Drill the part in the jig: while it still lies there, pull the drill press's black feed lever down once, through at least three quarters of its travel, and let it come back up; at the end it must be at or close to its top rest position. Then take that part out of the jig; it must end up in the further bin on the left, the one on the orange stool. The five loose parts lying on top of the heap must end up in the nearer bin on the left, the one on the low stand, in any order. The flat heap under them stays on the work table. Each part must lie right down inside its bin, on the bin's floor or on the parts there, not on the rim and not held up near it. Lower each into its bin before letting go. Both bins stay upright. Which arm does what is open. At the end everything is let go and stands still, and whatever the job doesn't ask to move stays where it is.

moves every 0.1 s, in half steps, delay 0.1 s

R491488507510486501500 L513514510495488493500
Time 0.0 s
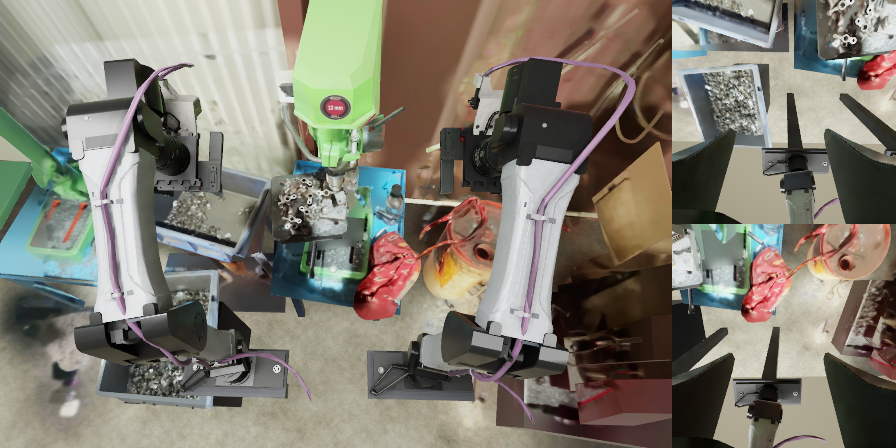C562 R562633340500586551600501498087 L437636340497589545600504500087

R480478513518474503500 L523526522490476484500
R471466518528462504493 L534540531487464478492
R465460517532456505493 L538546534485458476492
R461458517534452505492 L541544534486454474491
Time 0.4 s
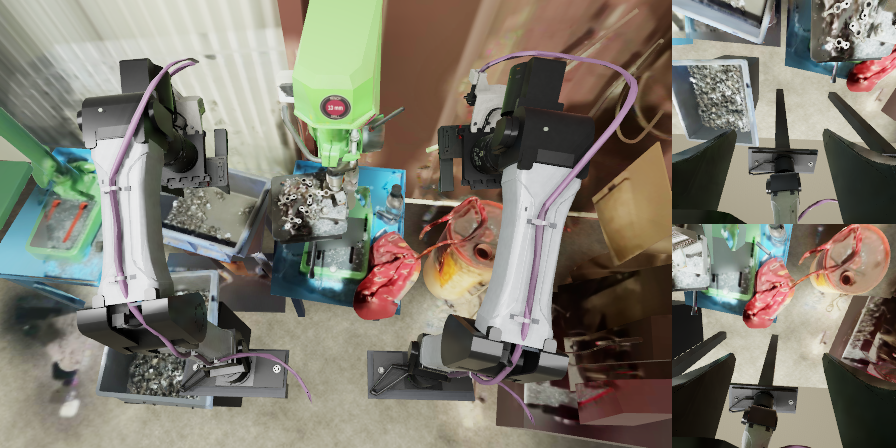C562 R560631342494582557600501508083 L440641343499592540600497510082

R461458519533450507500 L541542534486450474495
R459460520531450507494 L543542535486450472493
R459460520533450507500 L543542535486450472495
R457458520536448505494 L547542535486450472493
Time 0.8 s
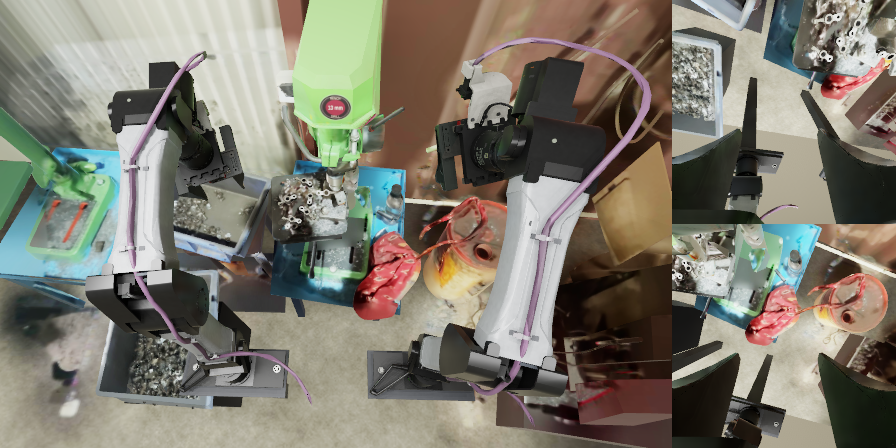C562 R556626345479572566596501529075 L446648348501595532594488532073

R457456516536448505500 L551542536484450469500
R455454516536448505494 L552542534485450467494
R455454518535448507500 L552540534485450467500
R455450518537448507494 L554538532485452467494
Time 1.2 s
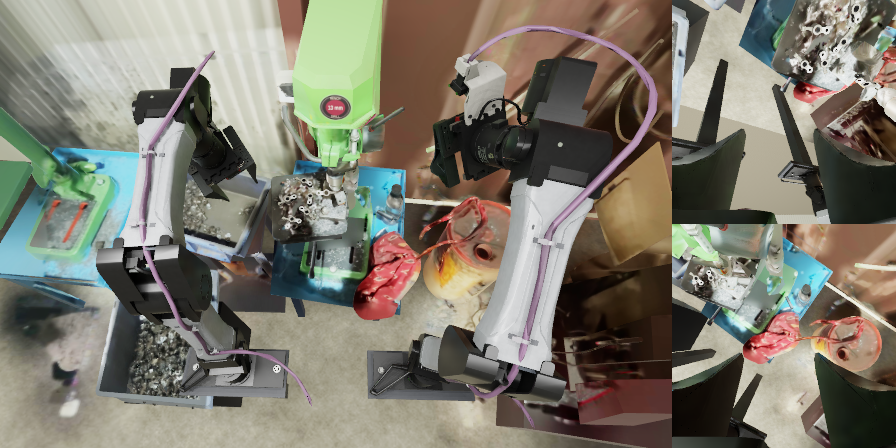C562 R551621348462561569587497550068 L452655354506596526582480554066

R457448520538448505500 L556536532485452467500
R456448522540448506494 L558534533483452467494
R458444524542448506500 L558534533483452467500
R459440520542448506494 L558532533483452467495
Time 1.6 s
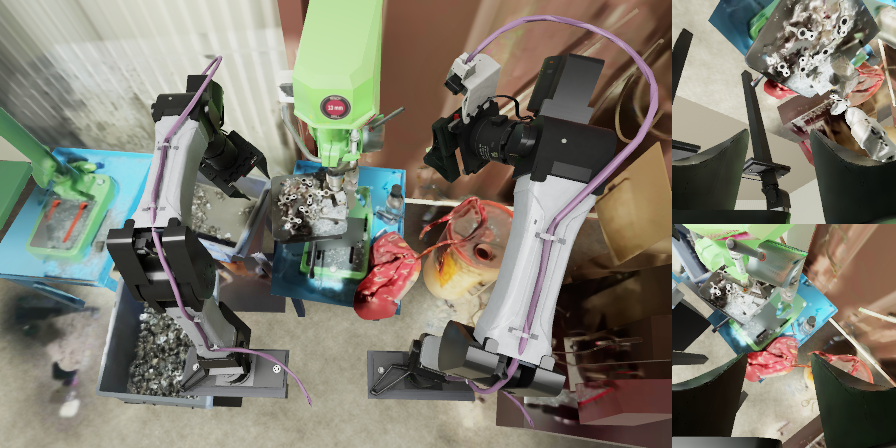C562 R545616351445550567574492567061 L459661360514597521564475573059

R461438521544448506500 L558532529481452467500
R459438518544448506494 L558528529480452469495
R460442514542448506500 L560528529480452469500
R471452508534462505500 L561528527481452467500
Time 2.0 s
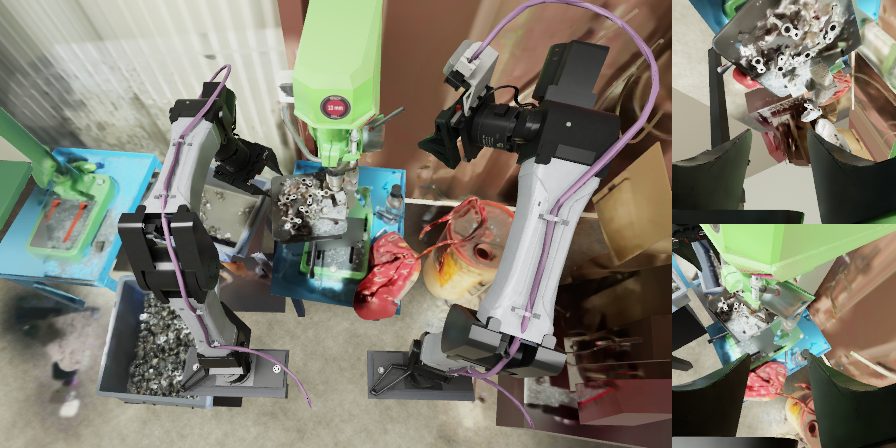C562 R540610355429538559557482580054 L467666365522596518543474587053

R481464505526476504500 L561526525479452467500
R488472500518486503500 L559526525479450467495
R492476499514490502500 L559524525479452467495
R494478499512492504500 L544516515481464475500
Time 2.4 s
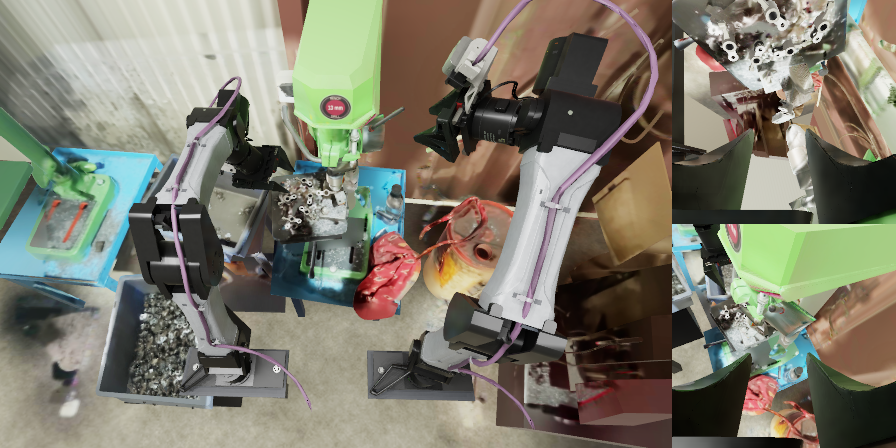C562 R538608356423533554548476584053 L474670370530594518522475594050

R494480499510494503500 L541512512481468477500
R496486499506496503500 L538512514485470478500
R498490502 L540514514485472478500
R502494502 L531512507484478482500
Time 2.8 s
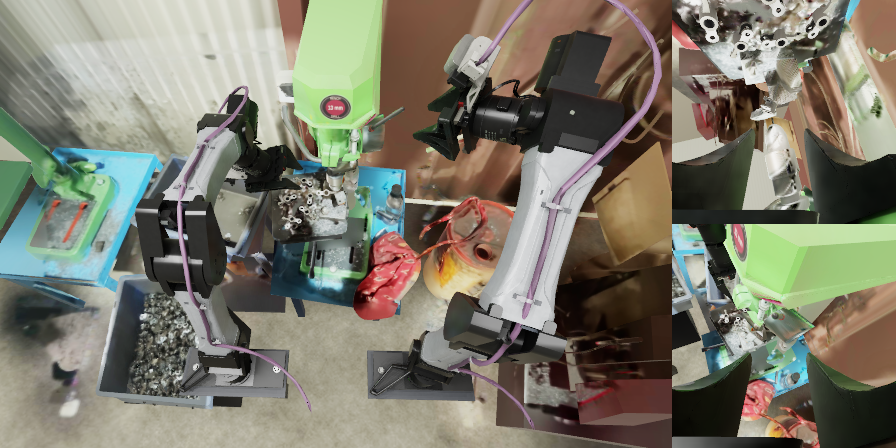C562 R537605356420530553546473585053 L480672373537591518501480598048

L527510506486480484500
L525508506490482486500
L528510504490484486500
L528508504490484486500
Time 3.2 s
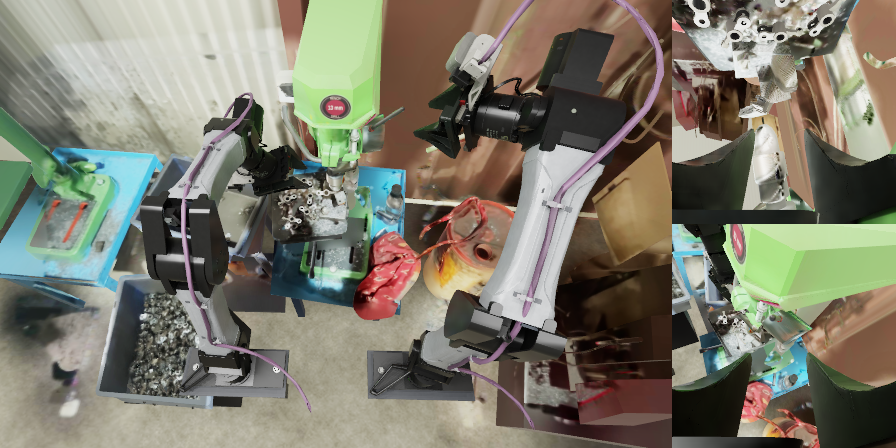C562 R537605356420529553546472584053 L483674375540590518490484598048

L528506504490484486500
L524508503490486486500
L518506501492490489500
L514504498493494491500
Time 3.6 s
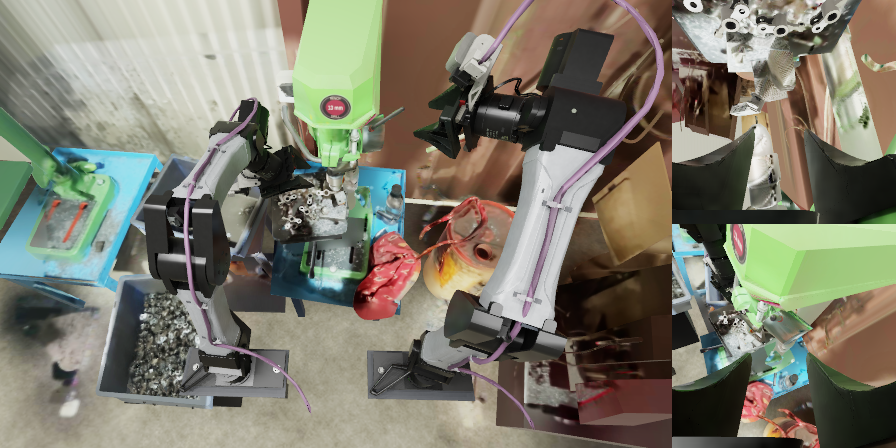C562 R537605356420529553546472584053 L486674376543588519483487598048

L512504498495496493500
L512504498495498493500
L512502498497500493500
L510502497497500493500
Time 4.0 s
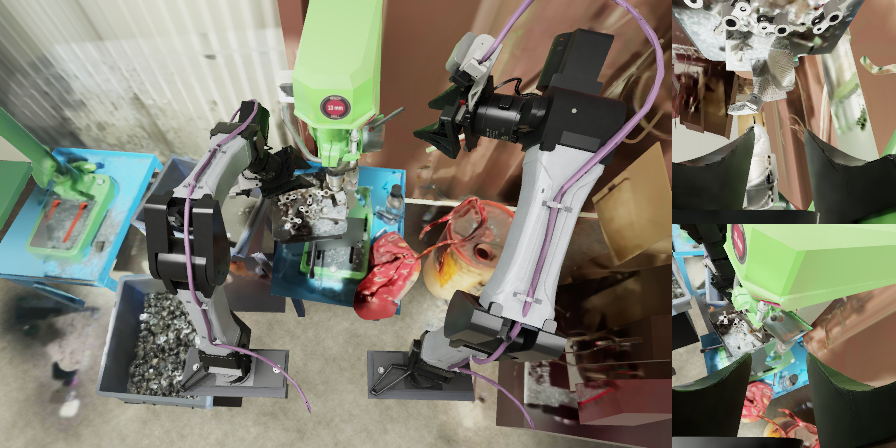C562 R537605356420529553546472584053 L486674377543588519481489597048

L508504497
L506504499
L504502499
hold
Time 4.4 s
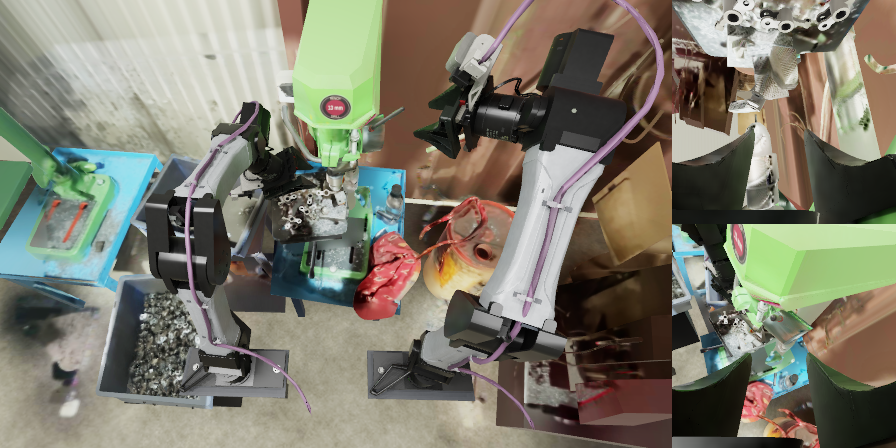C562 R537605356420529553546472585053 L487675376545587518480490598048

hold
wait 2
R487506508500500500495
R471510516500500500495
R457520520496502501489
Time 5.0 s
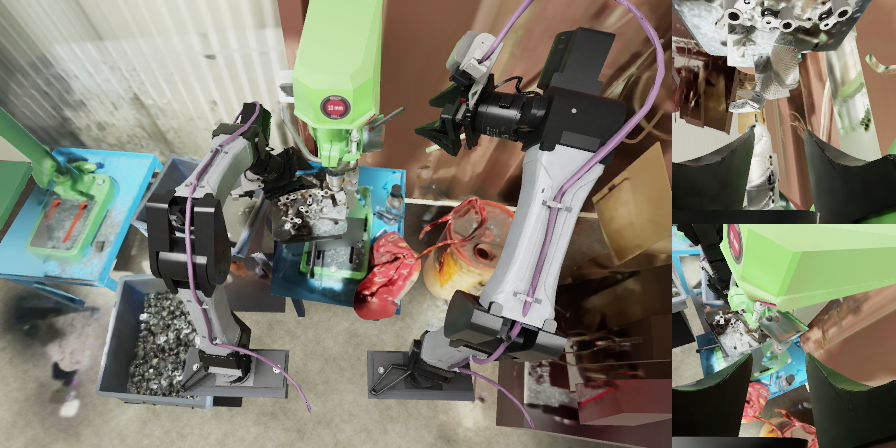C562 R537604358421528554546469583050 L488675376546587517480491598048

R441526516490502503492
R442526512487504504490
R446528512487504504494
R456526510487506504492
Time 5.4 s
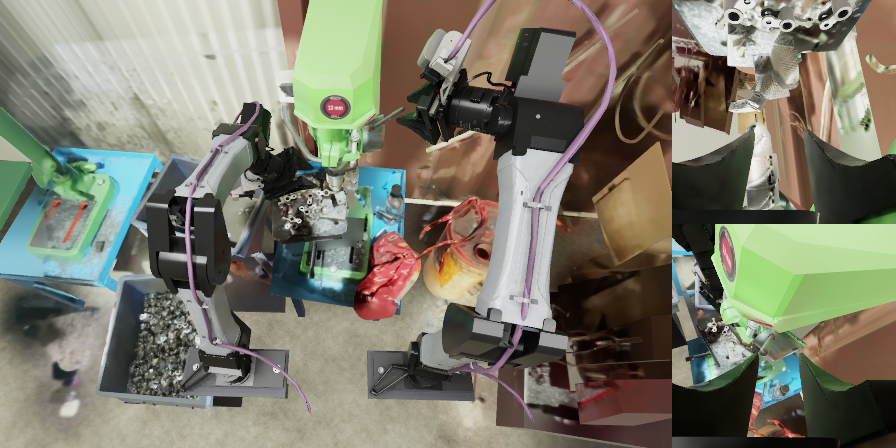C562 R529606363420528553544467583037 L488675376546587517480491598048

R463524507487506504500
R478516501490506503482
R487510494492504501484
R491506493496502501491
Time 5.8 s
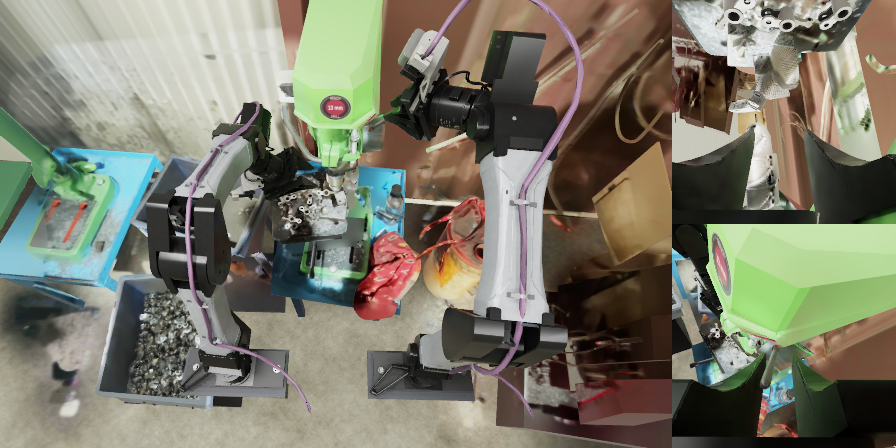C562 R524609365420529553546471584020 L488675376546587517480491598048

R495504495
R495504495
R495504495
R492510483510500497500
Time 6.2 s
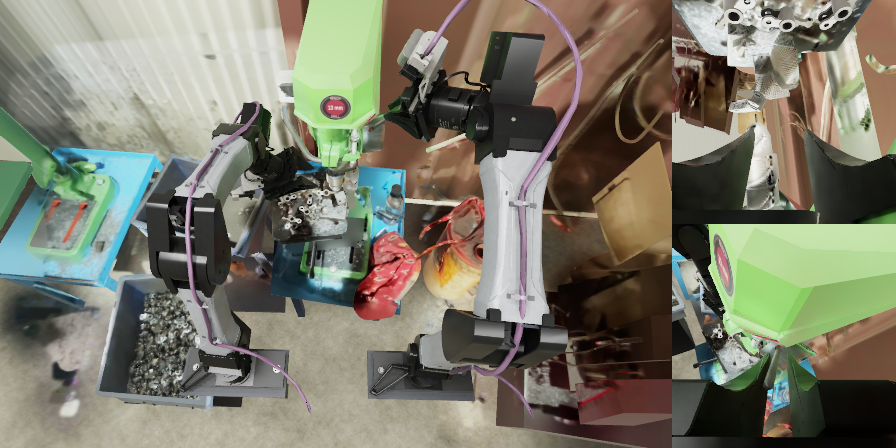C562 R524609365420529553546472584016 L488675376546587517480491598048

R490514472521496495500
R492522456530492490500
R493526450539490485500
R490536444541488484500
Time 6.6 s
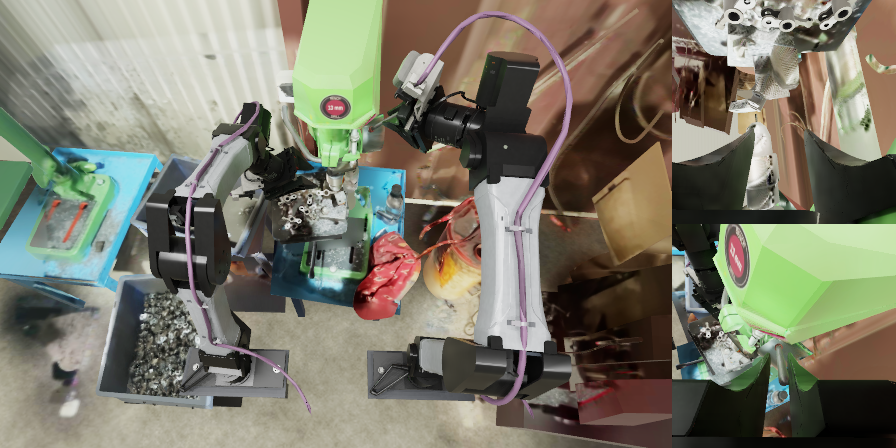C562 R524611363422526557546462580016 L488675376546587517480491598048

R490540442543486482500
R488542446543484480500
R487546448543482480500
R485548451546482478500
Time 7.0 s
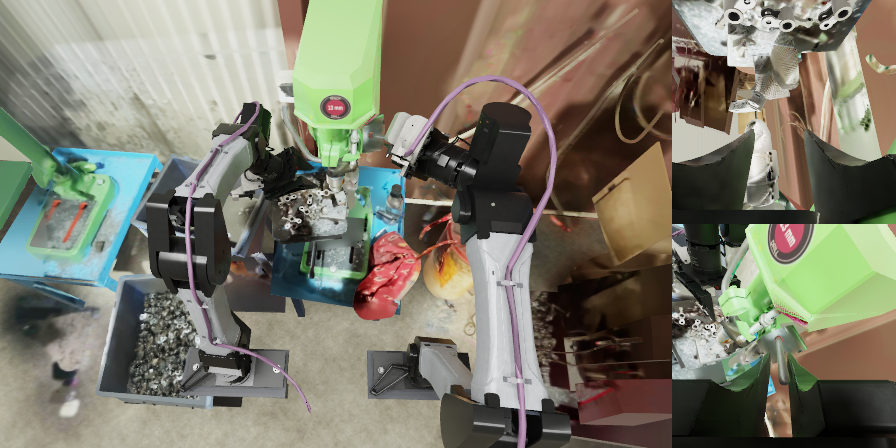C562 R524616356424519562540439568016 L488675376546587517480491598048

R485552453544482478500
R484554457544484478500
R483556461544484478500
R485560465544486478500
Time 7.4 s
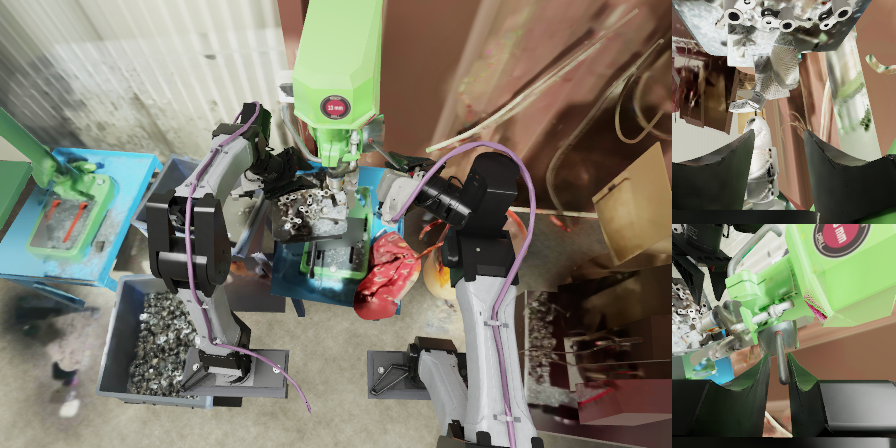C562 R525623350425510565529416546016 L488675376546587517480491598048

R484566469542488478500
R485572476540490477500
R487574480538492477500
R486564486521492483500
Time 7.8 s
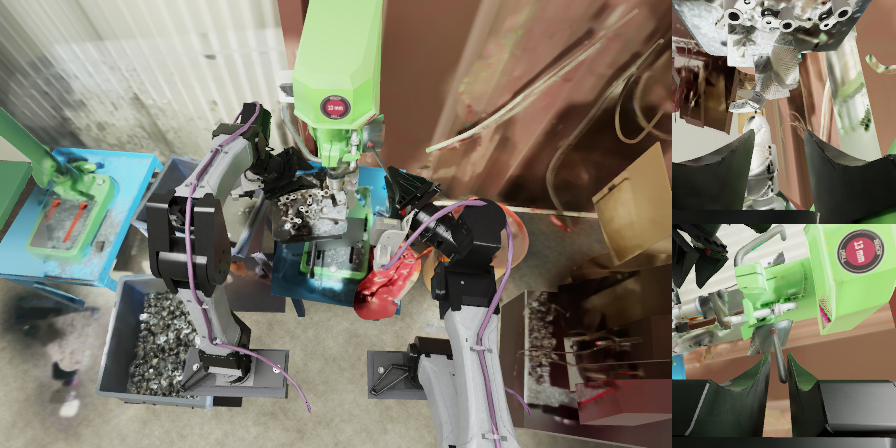C562 R525629346426499567518403519016 L488675376546587517480491598048

R487562490516494486500
R487556494518496486500
R487564494514496486500
R488558496508496489500
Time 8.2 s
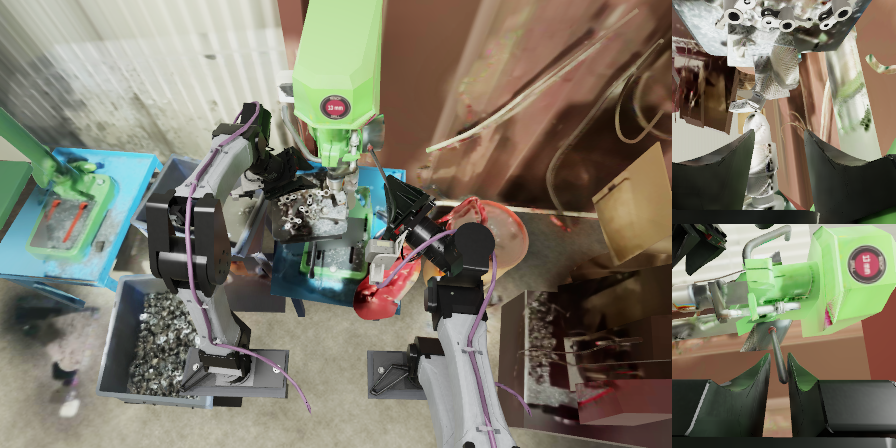C562 R524633345427493568510401501016 L488675376546587517480491598048

R488554498505496491500
R488554500503496492500
R490560503501496492500
R491562505501496492500
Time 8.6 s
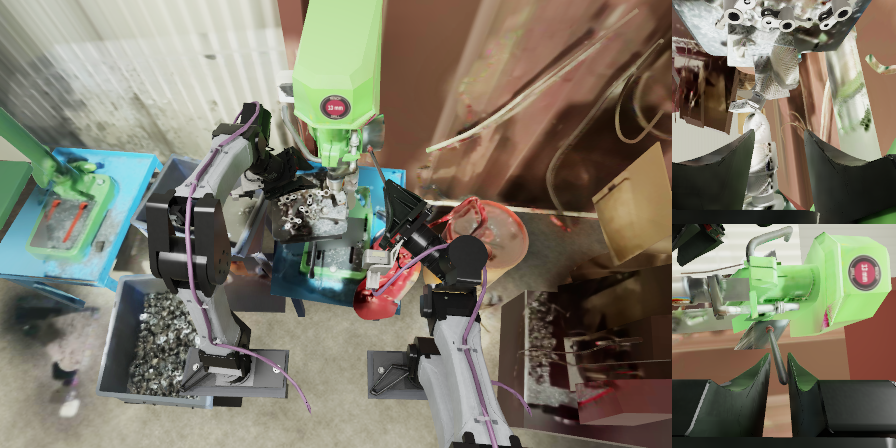C562 R524635344427488568506401490016 L488675376546587517480491598048

R491564505499496492500
R491562505493496493500
R491558505488496496500
R491550505486496498500
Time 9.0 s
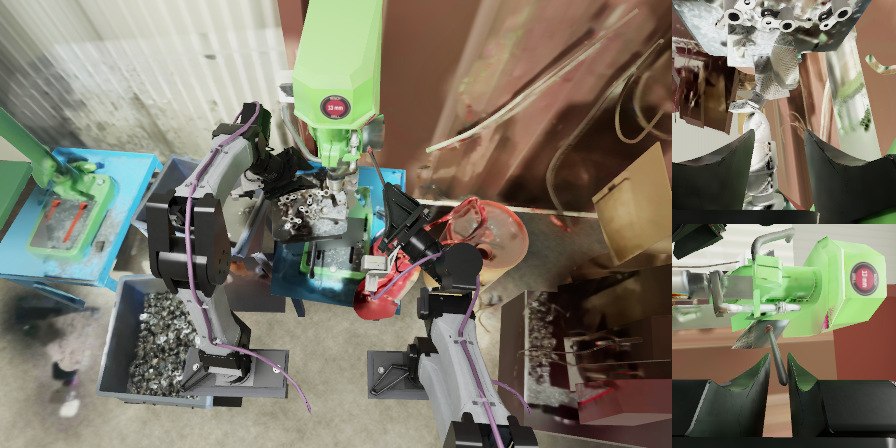C562 R524637344427486567503402482016 L488675376546587517480491598048

R491548505486496498500
R491546505486494498500
R490546503484494498500
R493536503488496498500
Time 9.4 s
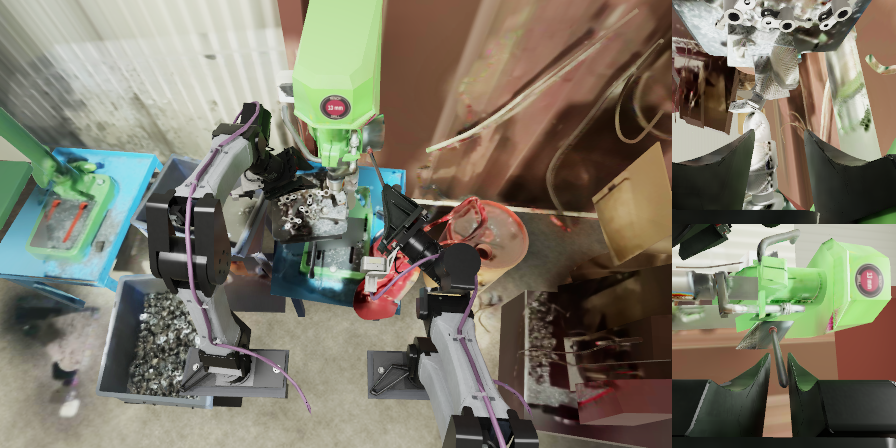C562 R524639344427487567502402483016 L488675376546587517480491598048

R494526501490496499500
R496526501490498501500
R496524501492498501500
R496522501492498501500
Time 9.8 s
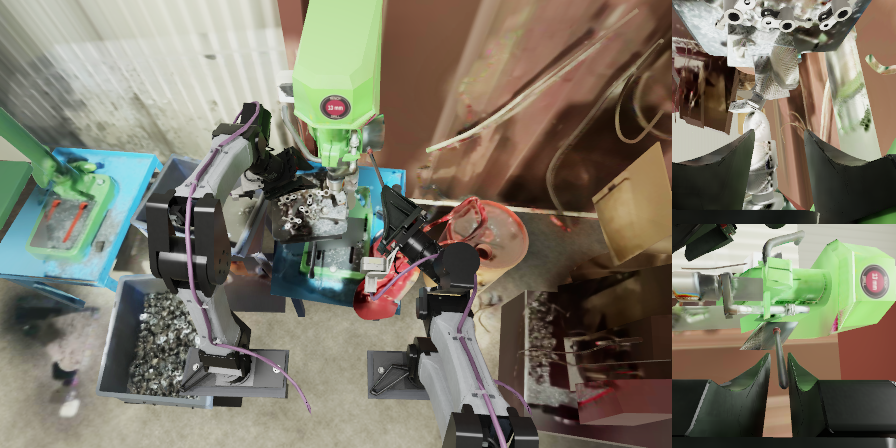C562 R524641344427488567502401484016 L488675376546587517480491598048

R496518501492498501500
R498510500
R498508500
R496492497483496504500
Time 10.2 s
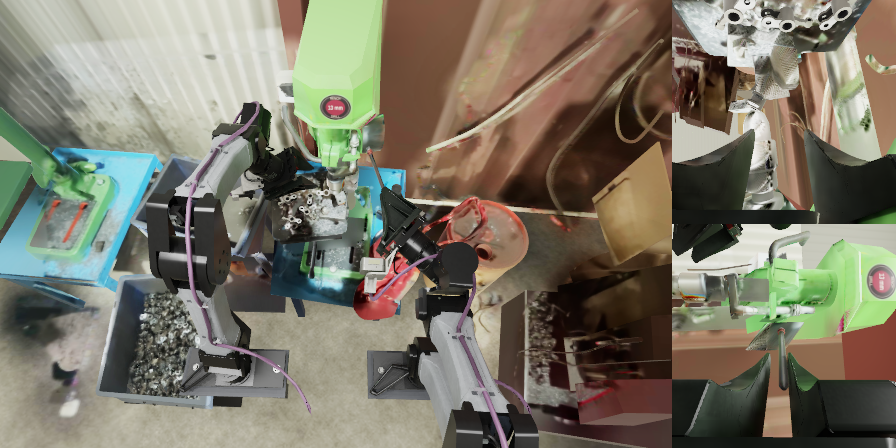C562 R523642344427489567502401486016 L488675376546587517480491598048

R497478495471494508500
R497450493474492510500
R497442493480492513500
R497436493484494514500
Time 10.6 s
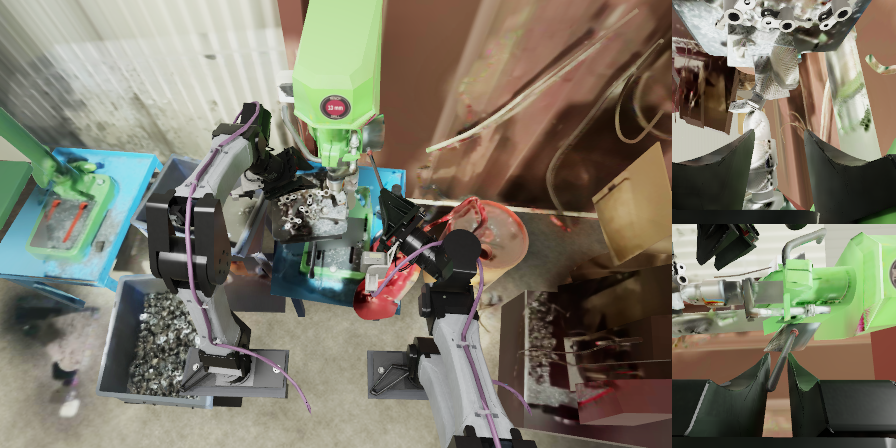C562 R523644345426499567504400502016 L488675376546587517480491598048

R497432493486494514500
R499422496479494517500
R500416500471494520500
R499410504464496523500
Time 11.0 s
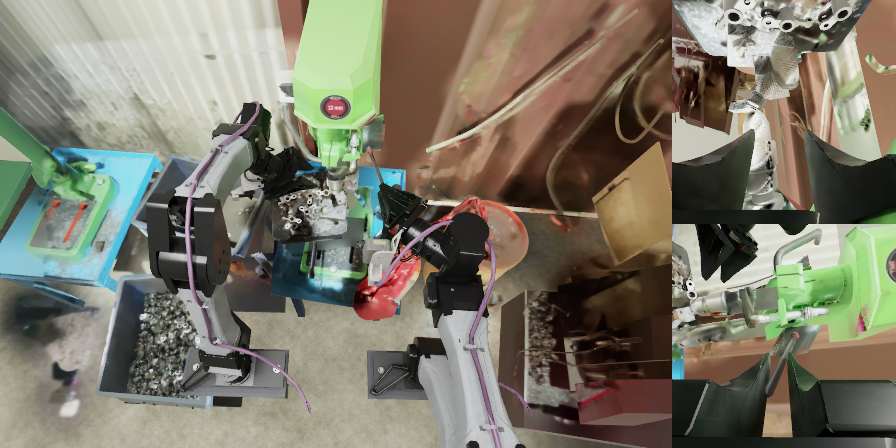C562 R522639345424506564510403521016 L488675376546587518480491598048

R499412508462496523500
R500416514460498525500
R502420516460500525500
R501422520460502525500
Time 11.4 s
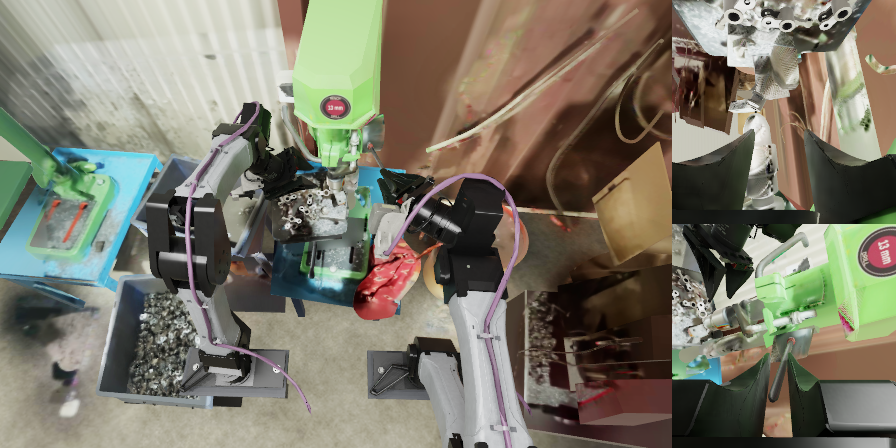C562 R521629347421513560519413545016 L488675376546587518480491598048

R502424525460504525500
R504426529460506525500
R506428531460506525500
R505432533460508525500
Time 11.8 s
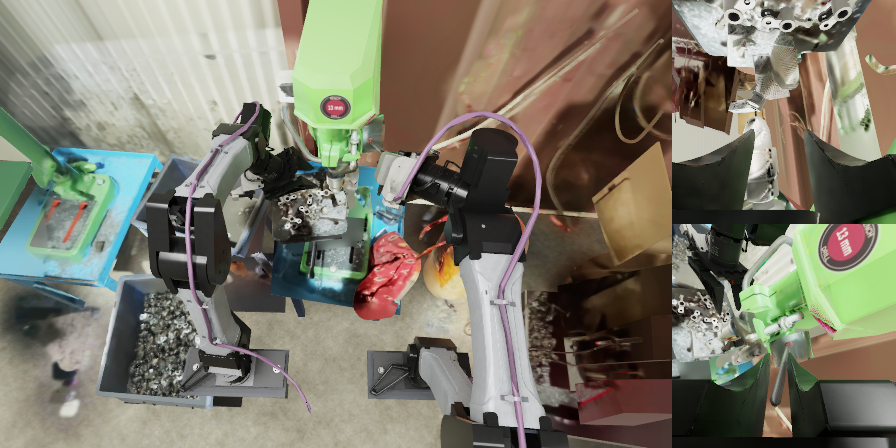C562 R521621352420520557528429565016 L488675376546587518480491598048

R505432533460510525500
R505436535460512525500
R507436537460514523500
R509444536463514519500 L501498496498502502500
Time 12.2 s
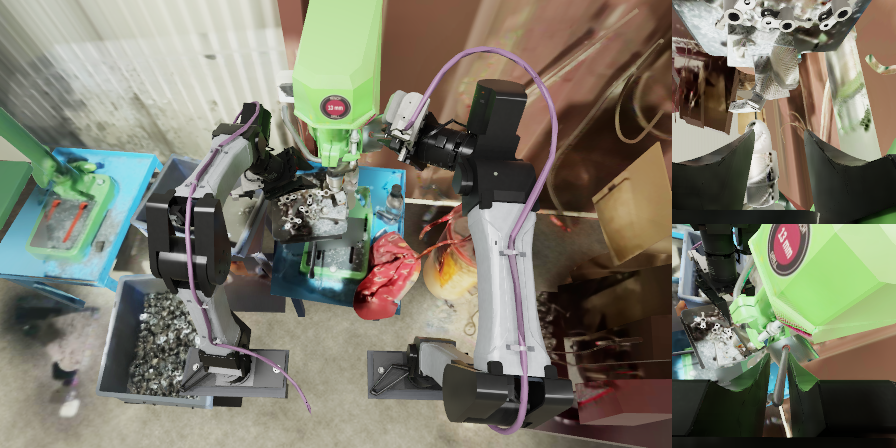C562 R521616359420526554537452579016 L488675376546587518480491598048

R511446534469514516500 L503496490
R511454522482512512519 L512506490496504501500
R511462510493508507519 L520514489494506501500
R525458492501506504516 L524526487492508501500
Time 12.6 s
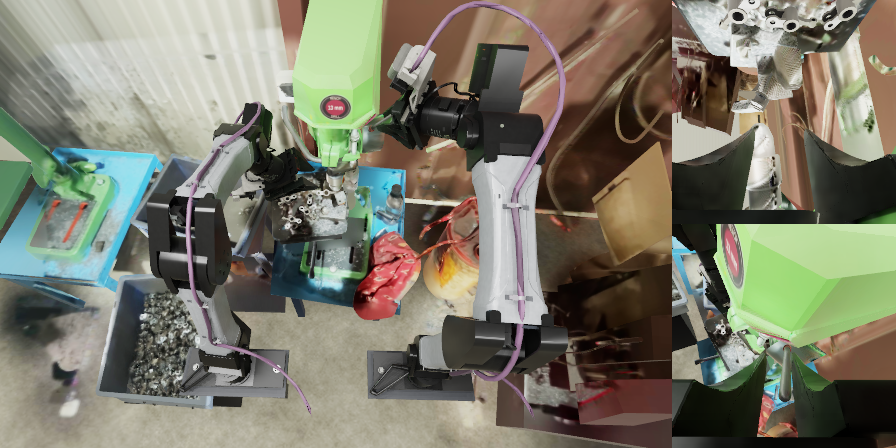C562 R522615365420532550544475586029 L489675375546588516481491598048

R539436481516506500506 L524536487488508502500
R548426475522504499511 L520544489486506502500
R546426472527500498508 L515548492486506502500
R540424475529498498505 L509544493488504502500
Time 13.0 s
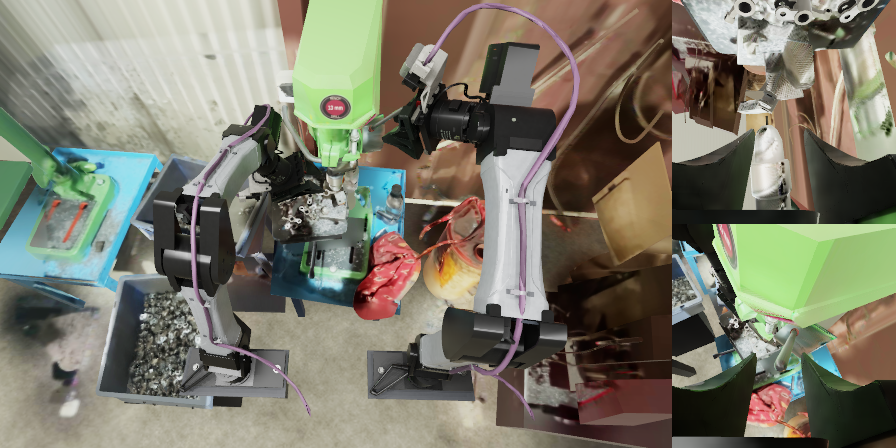C562 R526616362421535550547484587045 L492677374546588513485493599048

R531430480531496496500 L507538493488504502500
R522438489529498496500 L505532493490502503500
R520444491527498496505 L505532495490502503500
R520446489525498496505 L503532496490502503500
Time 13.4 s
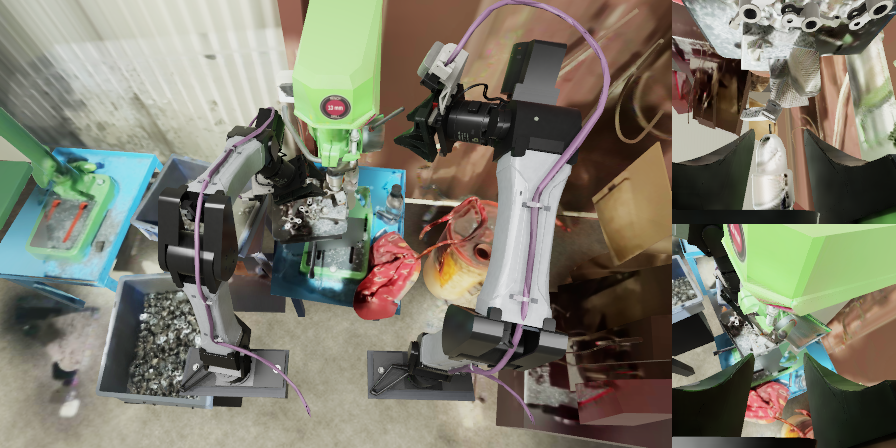C562 R530613359420533550547482587048 L493679373546588511486495599048

R522446489525500496500 L503534496490502503500
R523446491525500496500 L503534496490502503500
R522446489525500496500 L503532496490502501500
R522446491525500494500 L503530496490502501500
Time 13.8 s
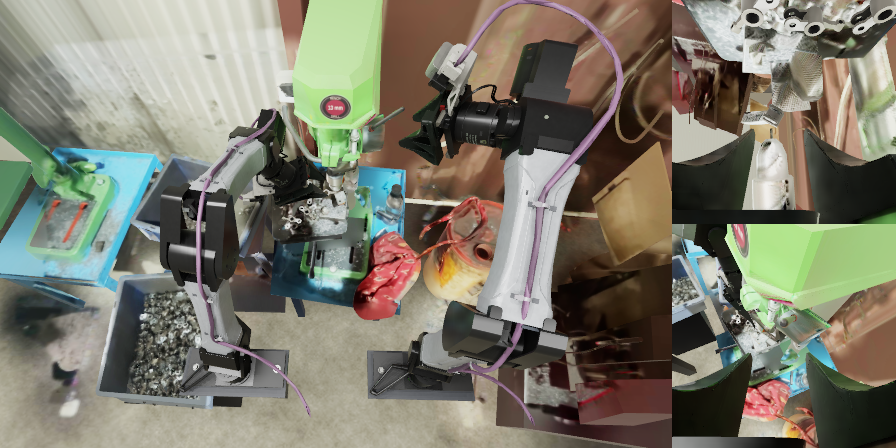C562 R532612357420533550547483587052 L494681373545589509486496599048

R515448492525498494500 L503530496490502501500
R513452496525498494500 L503526496492502501500
R510454497525500494500 L502524498492502501500
R510456497523500495500 L501522496492502501500
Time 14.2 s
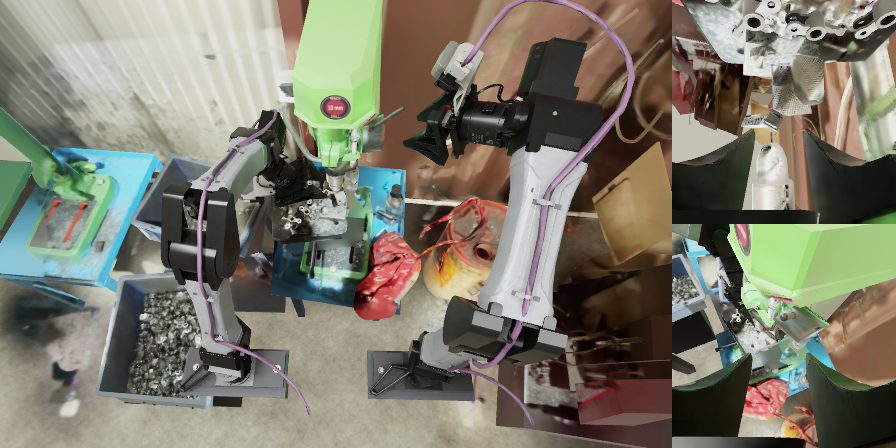C562 R533611356420533550546482587052 L494682373545589508487497599048

R508456497523502495500 L503522496494502501500
R508454497523502495500 L502516500
R505462495519500497500 L502506500
R501470490514500498500
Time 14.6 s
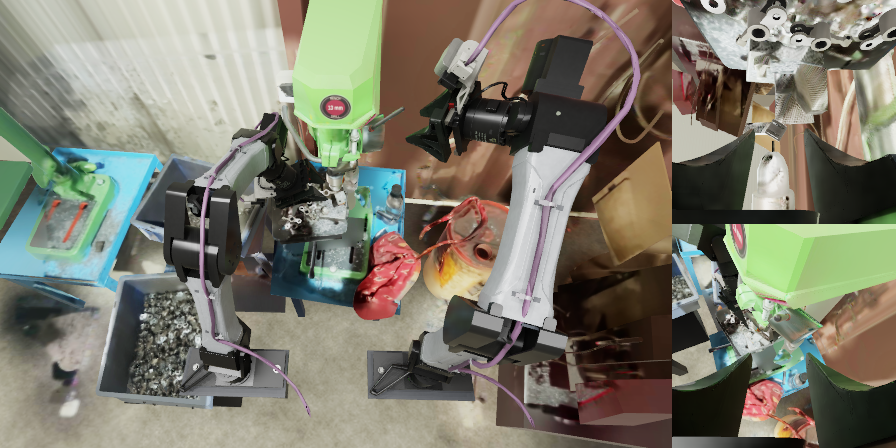C562 R535609357420531551546477586052 L494684373545589506487500599048

R499478492510500497500
R499488496
hold
hold
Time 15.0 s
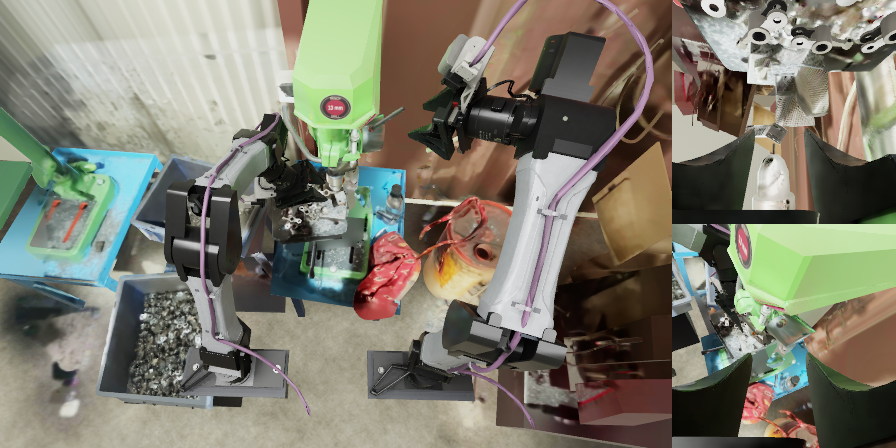C562 R534605356420529553546472584052 L494685373545589505487500599048

R502504502
R502504502
R502504502
R502504502
R502504502
R502504502
R502504502
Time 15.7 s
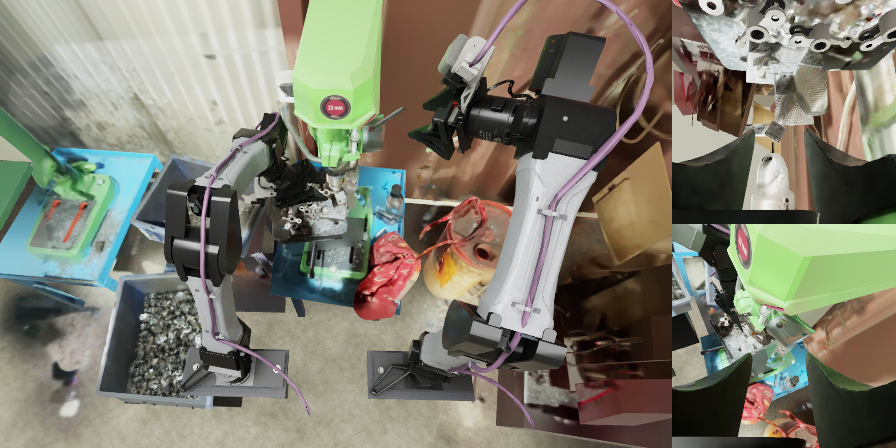C562 R535605356420529553546472584052 L494684373545589506487500599048

R502504502
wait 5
L500500500498500500460
L500500500498500500460
L500500500500500500472
L500502500500500500483
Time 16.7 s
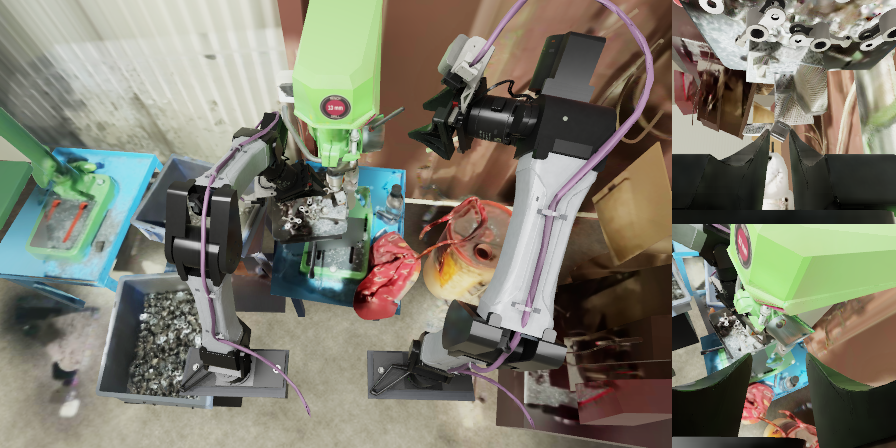C562 R535605356420529553546472584052 L494684373545589505487500599019

L500502498500500500483
L500502498500500500483
L479494493
L459486488
L439480491
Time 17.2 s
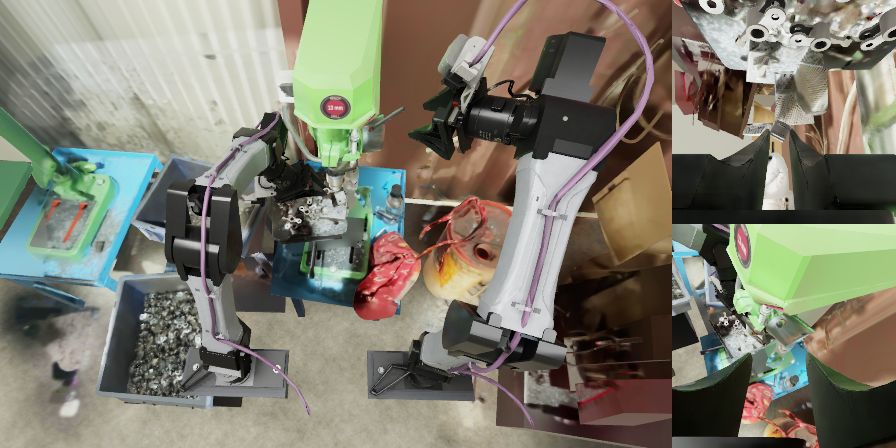C562 R535605356421529553546472584052 L494684372545589504488501599018

L417476498506500503490
L407478511513504506490
L406480521517508509490
L407480527521510509490
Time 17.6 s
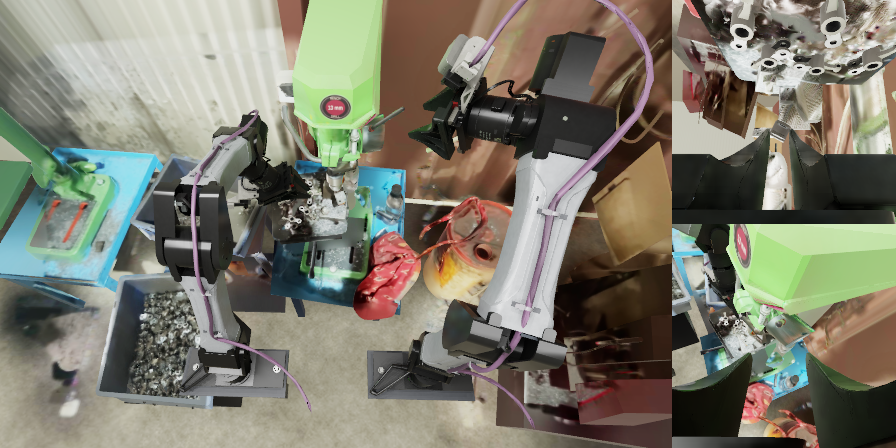C562 R535605356421529553546472584052 L482684371545589502488504599018

L407488531521510511490
L407504527516512512490
L405514525512512512490
L407520527514512514490
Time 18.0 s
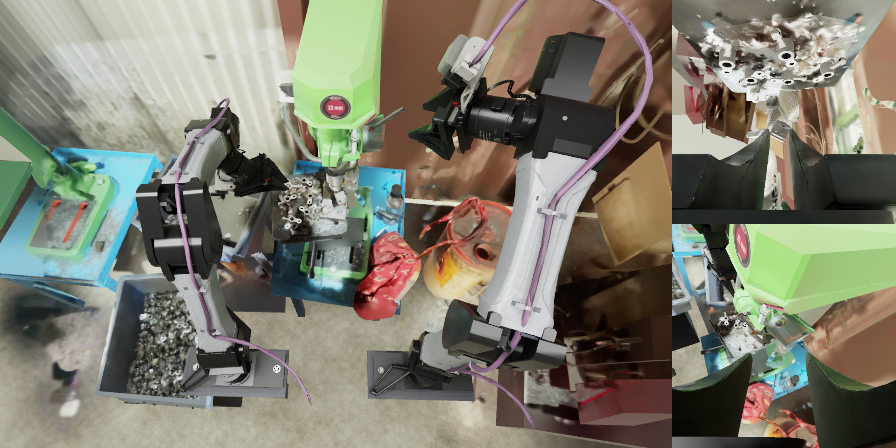C562 R535605356421529553546472584052 L469682376542590508492495600018

L407522527516512514490
L411530528516514514490
L413536530516514514490
L418544533516514516490
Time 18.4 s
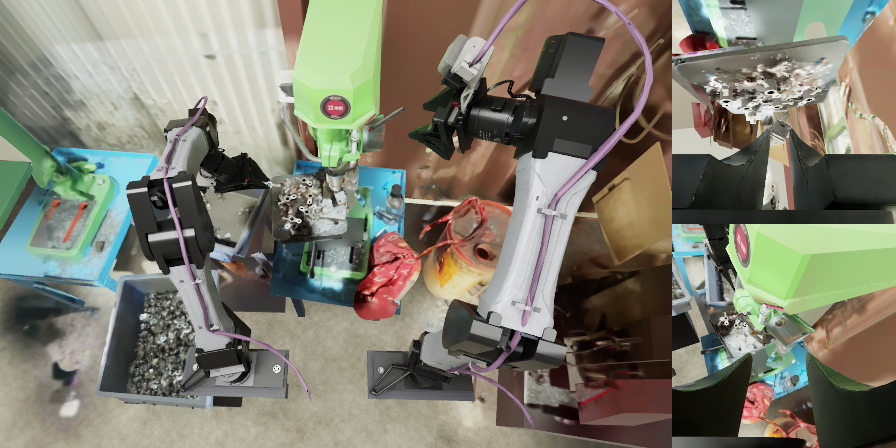C562 R535605356421529553546472584052 L456687379538592511497489599018

L420550533516514516490
L426554534516512516490
L427558532516512516490
L429560532516512516490
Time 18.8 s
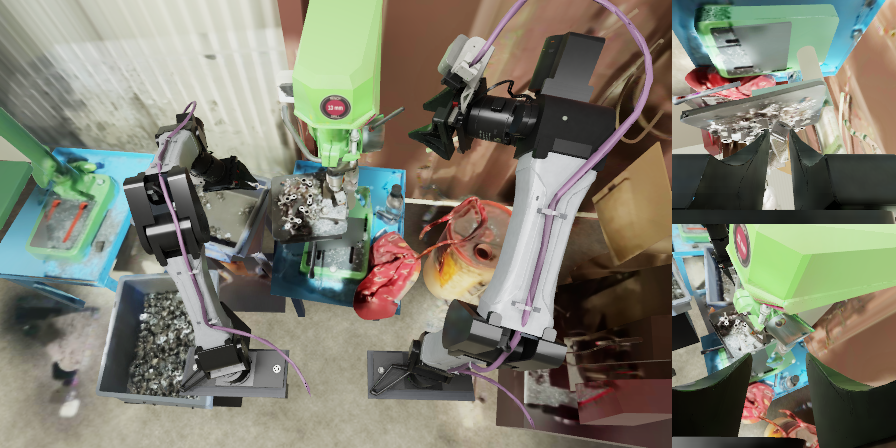C562 R535605356421529553546472584052 L446696384534593515504482598018

L431560532516512516490
L431560532516512516490
L431560530516512516490
L429562530516512518490
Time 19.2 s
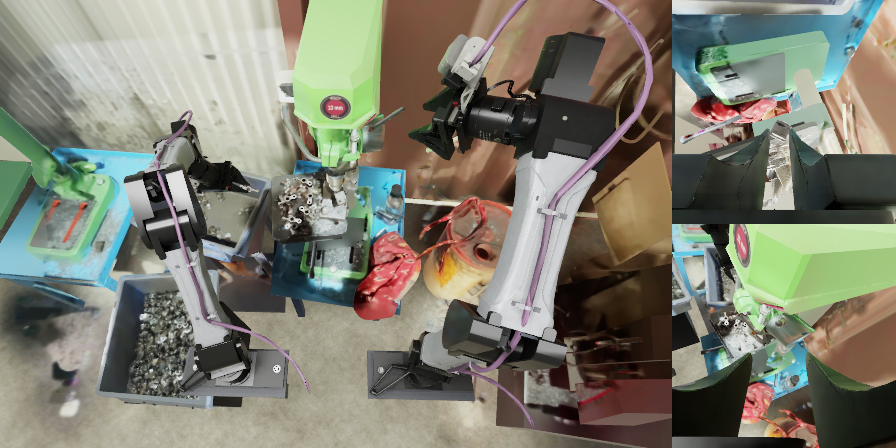C562 R535605356421529553546472584052 L438706390530593521512475596018

L429562530516510518490
L429562530514510518490
L429562530514510516490
L427560532514510516490
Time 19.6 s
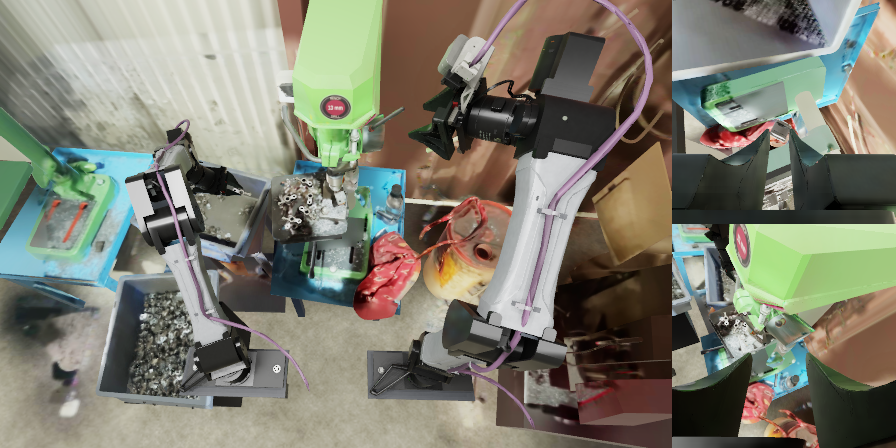C562 R535605356421529553546472584052 L430716394526593526518469593018

L427562530514510516490
L431564530514510516490
L433566529514510516490
L438568523512508516490
